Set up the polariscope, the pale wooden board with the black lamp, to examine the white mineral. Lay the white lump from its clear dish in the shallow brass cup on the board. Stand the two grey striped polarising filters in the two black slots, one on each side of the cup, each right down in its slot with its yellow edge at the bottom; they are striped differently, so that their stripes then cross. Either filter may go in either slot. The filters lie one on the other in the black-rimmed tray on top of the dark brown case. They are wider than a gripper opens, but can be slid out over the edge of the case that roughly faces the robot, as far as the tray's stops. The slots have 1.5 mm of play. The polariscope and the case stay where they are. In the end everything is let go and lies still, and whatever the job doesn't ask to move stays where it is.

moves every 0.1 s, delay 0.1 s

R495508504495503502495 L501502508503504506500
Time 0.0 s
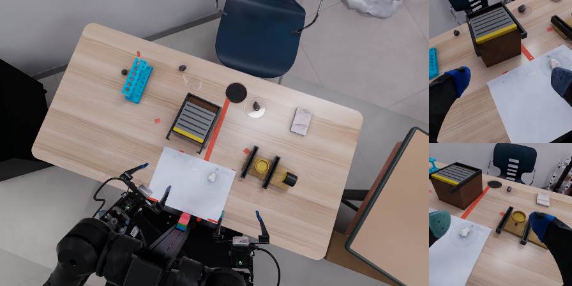C582 R521728230503519598600492499094e506686138 L458737257561538570569518430094e401695180

R490516509490506503495 L503504515505510513500
R487516512489506504492 L505502520507512515500
R488515513489506504494 L505501521507512514500
R488515513489507504492 L505501520507512514500
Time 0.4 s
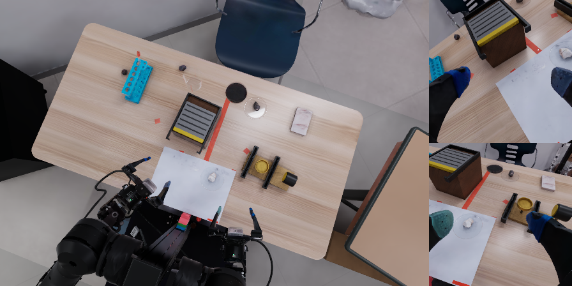C582 R517736233508534594600495493087e502689139 L459739263561545565556533424094e399699186

R488515513490507505494 L504502520507512515500
R488515512490507505492 L505502520507512515500
R488516512489507504495 L505503520507512515500
R488516513489507504492 L504504520507512515500
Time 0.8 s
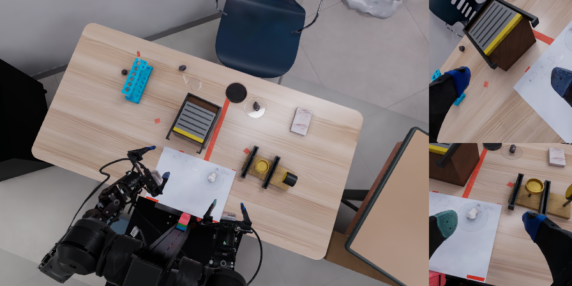C582 R512744237514551585599499485077e497695144 L460739270561552560535550421094e397704197

R488516513489507504494e500521516 L503504520507511516500
R488517512489507505492e505522518 L503504520506511516500
R486517512489505505495 L504503520506512515500
R487518512488506504492 L503503521507511515500e493497540
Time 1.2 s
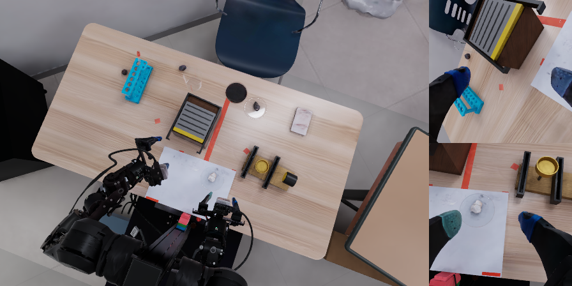C582 R508751241518566573597502475067e495703151 L462741278558559555510562422094e396707209

R486518513488507504494 L503503521507511516500e493494541
R486518513489507504492e503520527 L502504521507512516500
R486518512489507505494e509520528 L503503521507512516500
R488516511489504504492 L502504519506510515500
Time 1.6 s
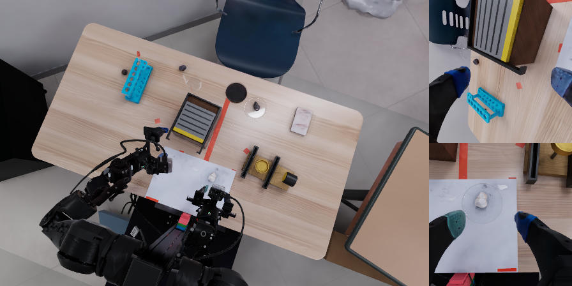C582 R503759246520578559594502466058e492710160 L463742286553567553484569429094e395706222

R500500500500500500500 L500500500500500500500
R500500500500500500504 L500500500500500500500
R497505499497500501505 L499504500500503504500
L500500504501502503500
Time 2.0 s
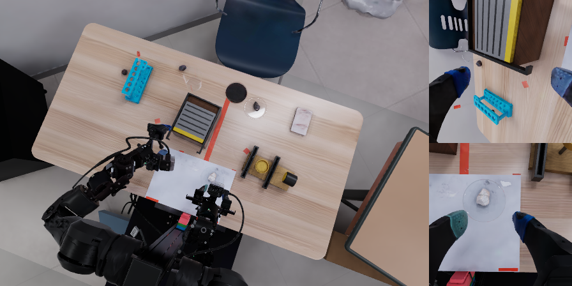C582 R502760246518580557595502467055e494711162 L464743287552568552477569432094e396706226

L498500502
hold
hold
R497509506494499505490
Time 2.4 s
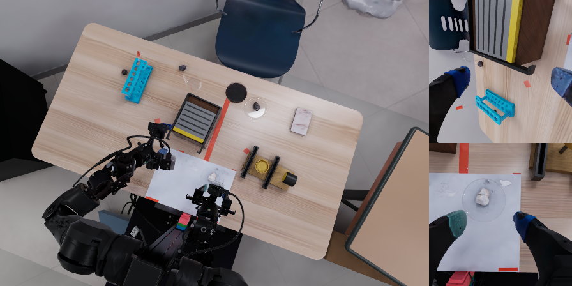C582 R502761246518580557595501468056e494712163 L464743288551568552476570432094e396706227

R495518511488499510490
R498520516488500511494
R498520515488500510500e522515535
R497521513487499510500e526512533
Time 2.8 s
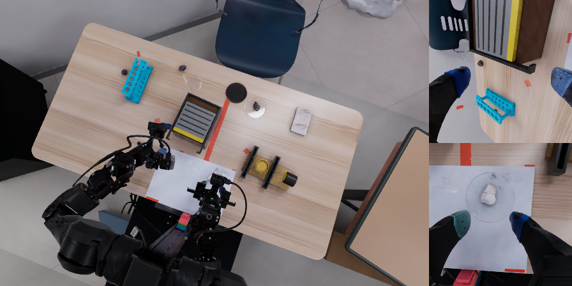C582 R500767250505590544594510468047e495716173 L464743288551569552475569433094e396706227

R501519512489498507500
R500512507494500504500
R501510503497501502500
R498511503e516501508
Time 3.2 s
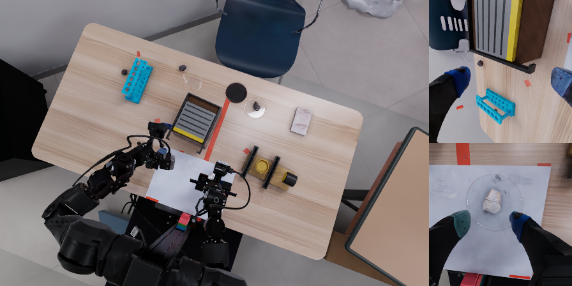C582 R499774254497595532594513468047e502719183 L464743288551569552475569433094e396706227

R500507503e520501506
R504507502
R501507502
R499507502
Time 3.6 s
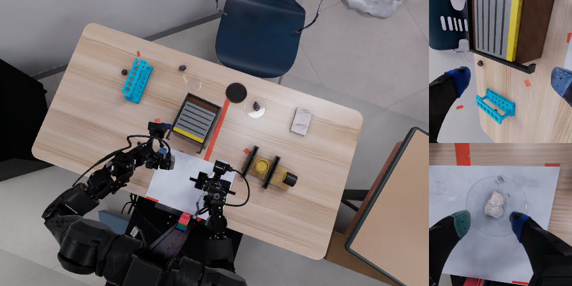C582 R499777255496595532594515468047e506719185 L464743288551569552475569433094e396706227

R499507502e509500505
R498507502e510500506
R503508502
R502506500
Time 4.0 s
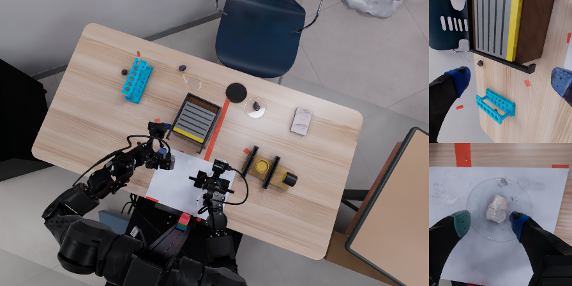C582 R498780256495595532594515468047e508719186 L464743288551569552475569433094e396706227

R500502500
hold
R500500500500500500460
R500500500499500500460
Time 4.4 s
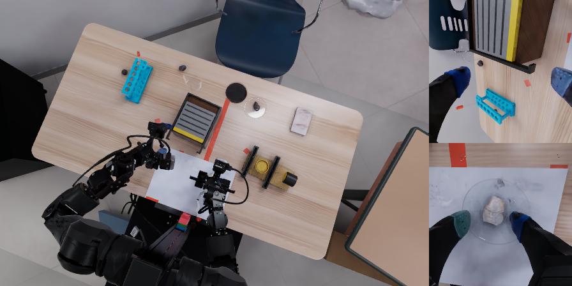C582 R498781256496595532594515468039e508719187 L464743288551569552475569433094e396706227

R500500500499500500468
R500500500500500500476
R500501499500500501476
R499501499500500501476
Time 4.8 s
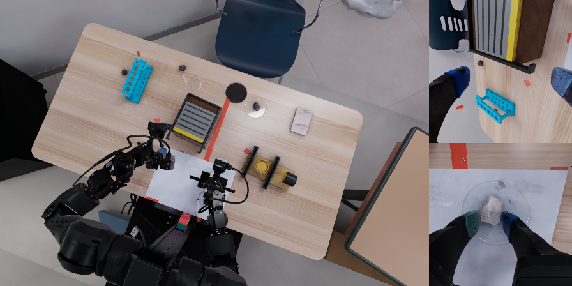C582 R498780257496595532594515468025e508719187 L464743288551569552475569433094e396706227

hold
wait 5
R503489500
R505479500
R513472504 L501501500
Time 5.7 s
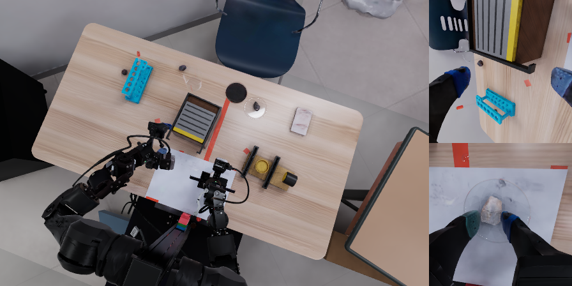C582 R498778256495595531594516468025e509719187 L464743288551569552475569433094e396706227

R520471505 Le494491510
R519478506 Le493489512
R521478509 L503502503502499503500
R524477506500500500490 L508505504501497502500
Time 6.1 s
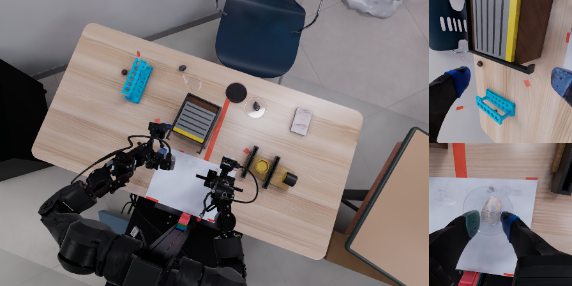C582 R505769257495595531594515468025e514719187 L464743289550569552474569433094e395704230

R527477509 L510506501500498501500
R527482510502500497490 L512509503500498504500e509501517
R531486509502500496490 L517512505501497505500e515503521
R528488507502501496490 L517509506501498504500
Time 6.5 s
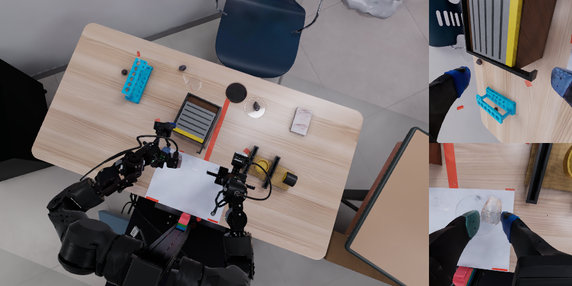C582 R516762260498595531594513468025e520718189 L468746290544571555472569433094e399707232

R530492507501501495490 L515510505501497504500
R530496507501500495490e520493505 L514511507501496506500
R532497508502501495490e520492504 L515512504500497505500e517502516
R520499504501500496490 L509506503501498503500e507496516
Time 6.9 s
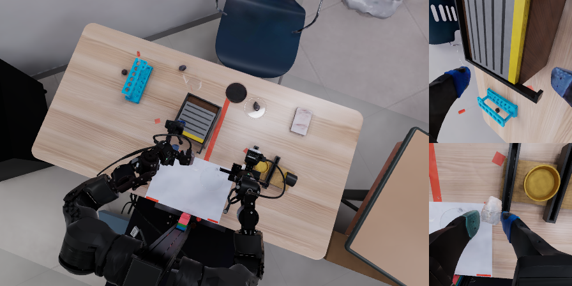C582 R528759263504594534594508467025e525716191 L474750293537573557470568433094e408710236

R513500503500500498490 L506505503501499503500
R514499504501500497490 L506506503501498503500
R516498505501500497490 L506506502500498502500
R514498504501500498490 L504506502500498502500
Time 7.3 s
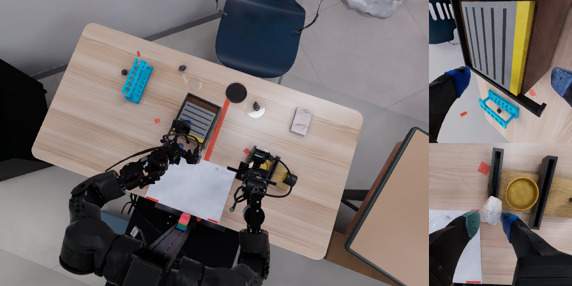C582 R534759264508594534595504468025e528714192 L478752294533574559469567433094e412711240

R512498503 L502505503e503494512
R510498502500500498490 L503504501500499502500e502493513
R509498503e509495502 L501503503501499503500
R508499503501500498490e509495501 L499504503501498502500
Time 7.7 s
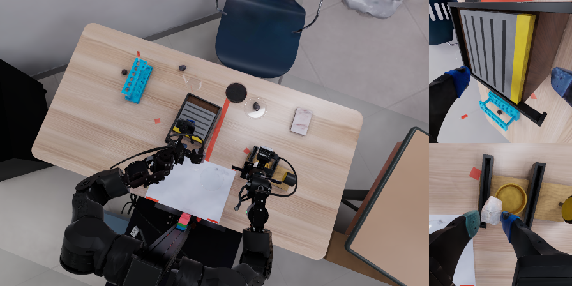C582 R538759265510593535595502468025e530713192 L480753294531574559468567433094e414710242

R509499502 L502504501
R505500501 L500503501
R503499501 L499502501
L498502500e499495507
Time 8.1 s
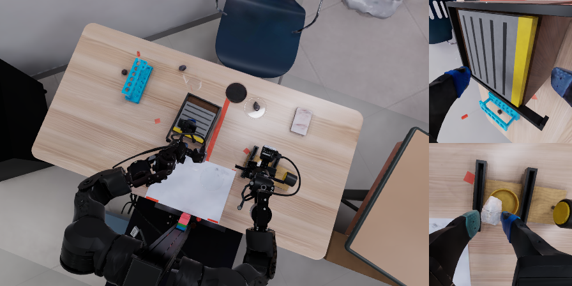C582 R541759265512593535594501467025e532712193 L481754295530574560467567433094e416710243

L498501500e498495507
L496501501
L494501502
L497501501
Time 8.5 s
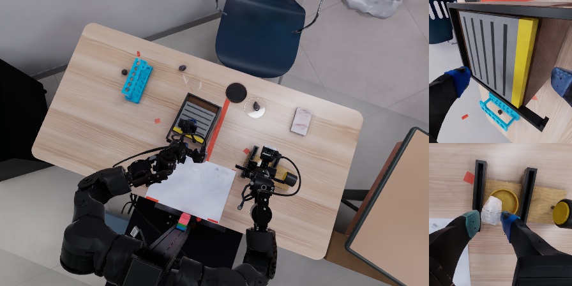C582 R541759265512593535594501467025e532712193 L481754295530574560468567433094e416710244

hold
hold
hold
hold
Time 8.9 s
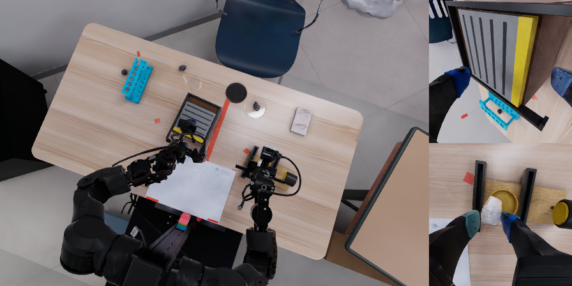C582 R541759265512593535594501467025e532712193 L481754295530574560468567433094e415709244

hold
R505506500 L497512500
R511513500 L494523500
R511515498 L494524498
R507512498 L497518496
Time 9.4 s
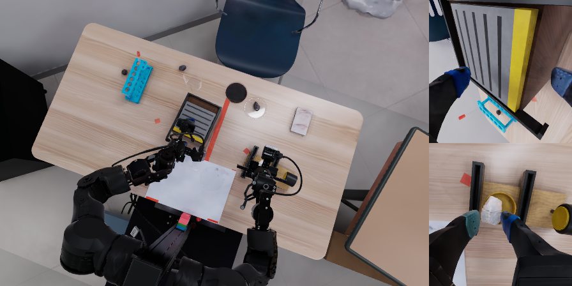C582 R543762266511593536595501468025e533712193 L479758297529573562469568434094e415709244

R503509500 L499514495
R501509500 L501513494
R500506500 L500511490
R498503500 L497510485497501502500
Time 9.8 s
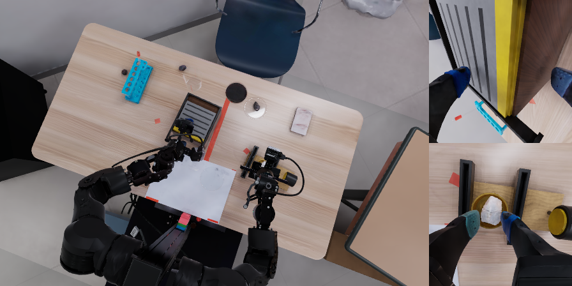C582 R546765265513593535595500467025e533712193 L478762297529571564470570435095e415710243

R497501501500500500514 L495510480497501502500
R498501501500500500514 L494510479496502501500
R498501501500500500512 L493510479496502501500
L492510479496501502500
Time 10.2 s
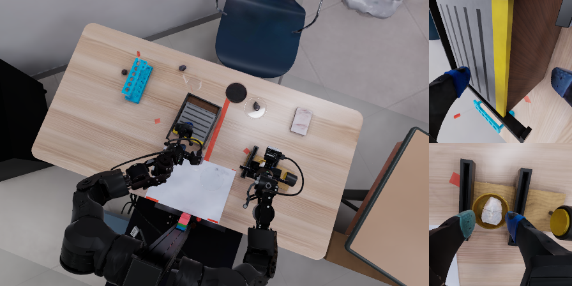C582 R545766265512593535595500467037e532712193 L478762294530571564470571436095e414710242

R498490497 L493510480496501502500
R498482494 L493510481496501502500
R498480495 L494510483496501502500
R501490494 L495510486496501502500
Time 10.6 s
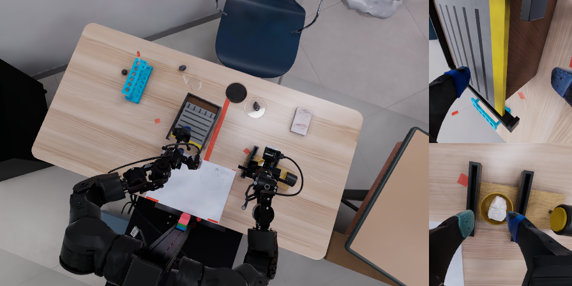C582 R544761265512593536595500468038e533712192 L476762290530571564470571436095e411710240

R500492495 L495510487497501502500
R500492494 L495510486497501502500
R501491495 L495510486496501502500
R501492495 L495510487496501503500
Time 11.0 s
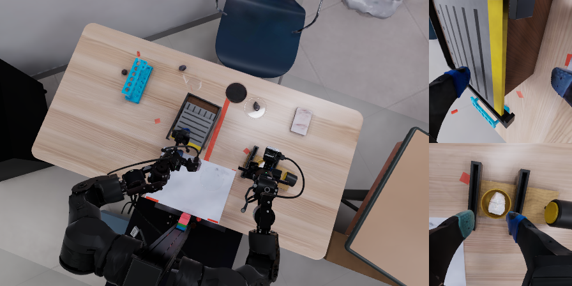C582 R543757264512592536595500468038e534711191 L476762289531570564470571436095e410710239

R501493495 L495510487496501503500
R500494495 L495510487496501502500
R500494495 L495510487496501502500
R501495495e509494496 L495510488496501502500
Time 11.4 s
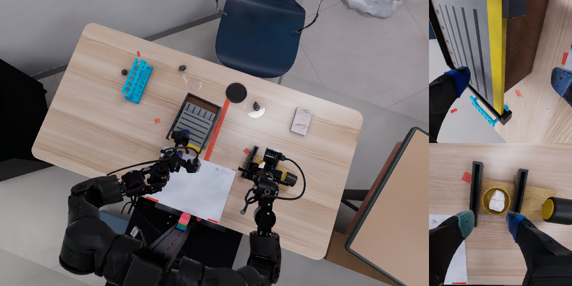C582 R543754263512592536595500468038e535711190 L475762288530571564470571436095e410710239

R502498496e508495497 L496510489496501502500
R501500498 L496510489496501502500
L496510489496501502500
L497510490496501502500
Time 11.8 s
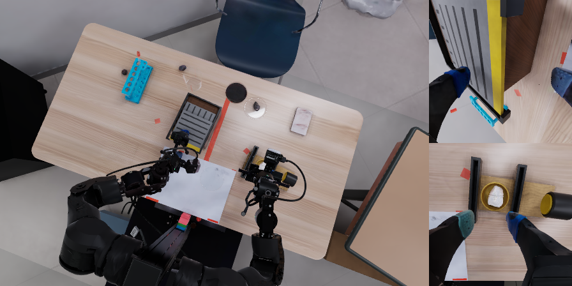C582 R543754262512593535595500468038e537710189 L475762287530571564470571436095e409710239

L497510490496501502500
L497509491496501502500
L496509491496501503500
L496510491496501503500
L497510491496501502500
L497503495501500500494
L497496499506499498494
L498494500511498496486
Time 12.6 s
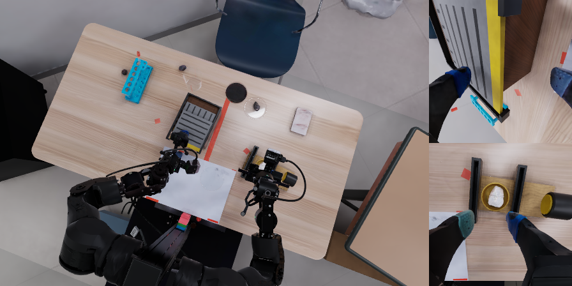C582 R543754262512593535595500468038e537710189 L474762287531569566471572438092e409710238

L501491503514498494489
L504491504516498493484
L505490505517497493489
L507491503517497493484
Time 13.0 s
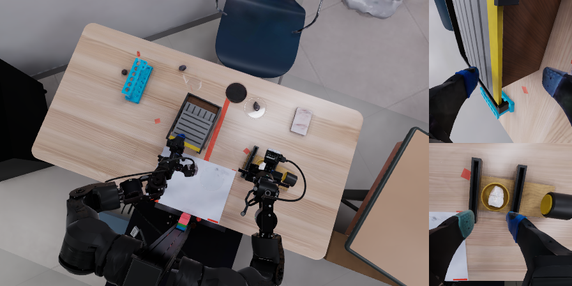C582 R543753262512593535595500468038e537710189 L473760287532553578477585452072e408711235

L507491503517498492488
L506491503517498492484
L505491504517497493489
L506491503516497493484
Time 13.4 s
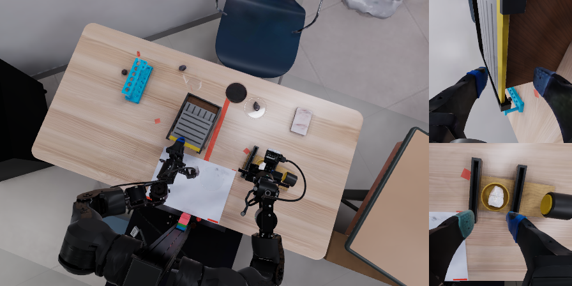C582 R543753262512593535595500468038e537710189 L474758288533530589487595472051e412714232

L506491503516497492488
L505491503517498492483
L505491503517498493489
L504493503510498496495e516505493
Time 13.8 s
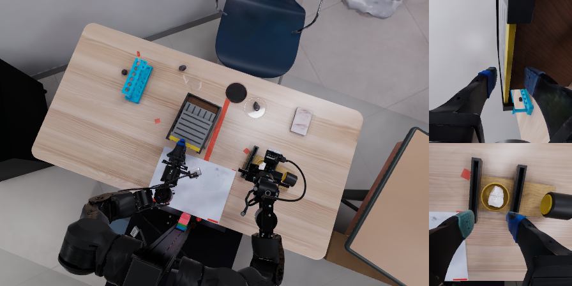C582 R543753262512593535595500468038e537710189 L475755288531507595497600494029e418717229

L504495503504499498500e508503495
L503494504502500498473
L504495502502501498473
L504494502502501498488
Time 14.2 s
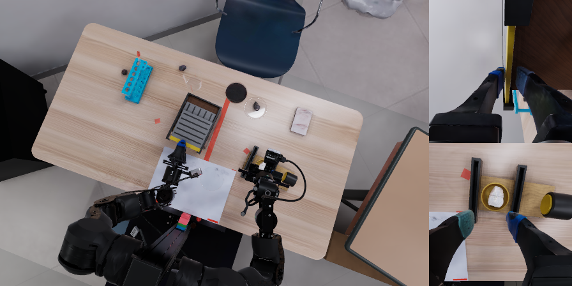C582 R543753262512593535595500468038e537710189 L476755288530500595499600500009e422718228

L503498502
L503498502
L503498501
L502498501
L502498501
L502498500
hold
R490489502503500506500 L502486501503500499496
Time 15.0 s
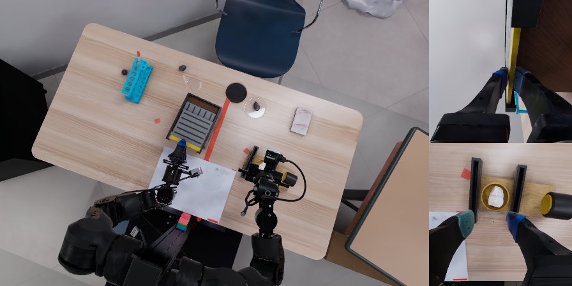C582 R543753262512593535595500468038e537710189 L476754289530499595500600501005e422718228

R480479504506499512500 L502472501505500498496
R478473506507499514500 L502465500507503494496
R477475503506499514500 L501467499506505493496
R476475504507499514500e506496497 L497475498505508492496
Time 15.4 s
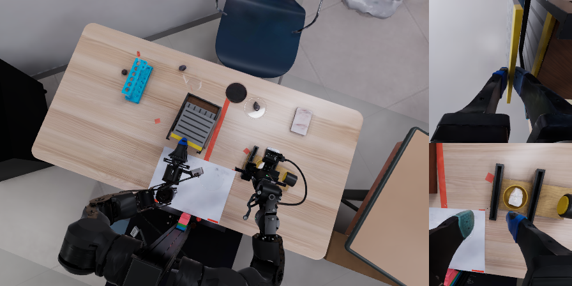C582 R536745264497590543594517470038e537710189 L477745289533494594502600506005e418717228

R476475504507499514500e508494497 L498477496504512490496
R479475504506498512500 L497480494503515490496
R477474506507498513500 L497481494504516489496
R477472507508499514496 L492482495503514488496e511510436
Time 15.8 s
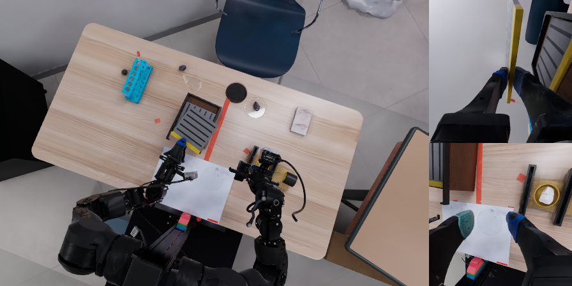C582 R526735266479584550589538474038e538709188 L479737287551485585514599509005e411715226

R475473506507499515500e501499500 L487484495502513488496
R475474505507499514500e503498500 L484483496503512489496
R478474505507499512500 L489481497505512490496
R477473505507498514500 L494480496505514489496
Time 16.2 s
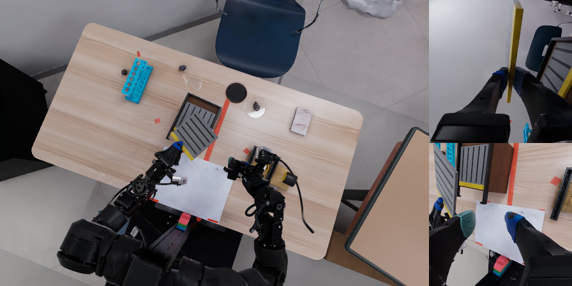C582 R515724268462573557579558480035e538709189 L477732283567475570530595505005e414717211

R477472506508499515500 L495480496505515490496
R478474506507499513500 L495482498505513492496
R481478505506499511500 L496485499504511493496e503501506
R485482504505500509500 L499488498504509495496e509503501
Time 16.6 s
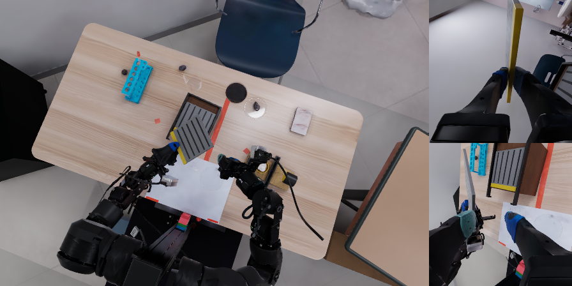C582 R506714270448559562568572488035e534711190 L476726280576462553544590500005e412717214

R492489503503501506500 L496491503503502496496
R493491502502500505495 L497492503503502497496
R493491502502500505495 L498492501502504496496
R493490502503500505500e488506505 L498492501502503497496e510503499
